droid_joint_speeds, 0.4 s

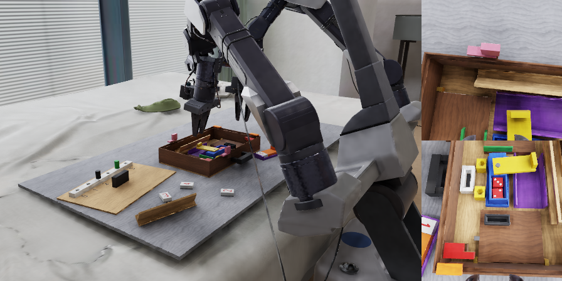R joints 35 116 -83 30 -1 -59, 336 -89 111, -1 25 -97, 100 -1 -1, 23. L joints -40 124 -99 36 22 -40, 377 76 104, 18 1 -98, 10 -99 1, 29. Camera -256 941 436, 54 -78 -32, -82 -57 0

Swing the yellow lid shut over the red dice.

[-0.18, -0.18, 0.21, -0.03, 0.09, -0.16, 0.77, -0.06, 0.12, -0.18, 0.09, 0.03, -0.06, 0.69]
